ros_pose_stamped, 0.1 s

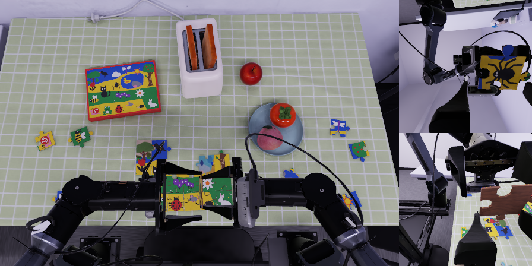R 167 -19 265, 4 95 -29, 100 -2 8, 56. L 159 4 308, -1 -100 -8, 99 -2 10, 79. Camera 149 -3 848, 25 -1 -97, -2 -100 0
right_pose: {position: {x: 0.1669, y: -0.0191, z: 0.2654}, orientation: {x: -0.558, y: -0.580, z: -0.446, w: 0.392}}
right_gripper: {position: 0.0561}
left_pose: {position: {x: 0.1593, y: 0.0039, z: 0.3077}, orientation: {x: 0.549, y: 0.490, z: -0.457, w: 0.500}}
left_gripper: {position: 0.0793}

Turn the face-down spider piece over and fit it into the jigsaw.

right_pose: {position: {x: 0.1649, y: -0.0185, z: 0.2645}, orientation: {x: -0.556, y: -0.582, z: -0.444, w: 0.394}}
right_gripper: {position: 0.0496}
left_pose: {position: {x: 0.1608, y: 0.0022, z: 0.3078}, orientation: {x: 0.551, y: 0.488, z: -0.453, w: 0.503}}
left_gripper: {position: 0.0801}
